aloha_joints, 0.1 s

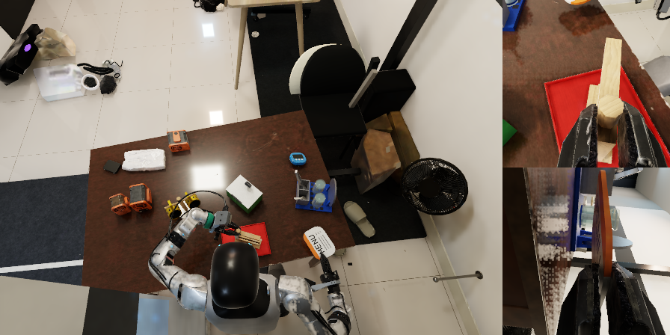R joints 34 -33 -15 19 -77 -35 -58, 124 -300 49, 99 15 -7, 7 2 100, 4. L joints -47 57 -41 -4 -39 11 -70, 218 26 120, -24 -87 -43, -96 27 -1, 16. Camera -32 -31 1135, 46 0 -89, -3 -100 -1
[-0.827, 0.999, -0.716, -0.074, -0.679, 0.192, -1.220, 0.20, 0.590, -0.569, -0.264, 0.326, -1.337, -0.611, -1.008, 0.05]

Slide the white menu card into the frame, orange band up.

[-0.827, 0.999, -0.716, -0.074, -0.679, 0.192, -1.220, 0.01, 0.627, -0.567, -0.273, 0.243, -1.267, -0.648, -0.904, 0.00]
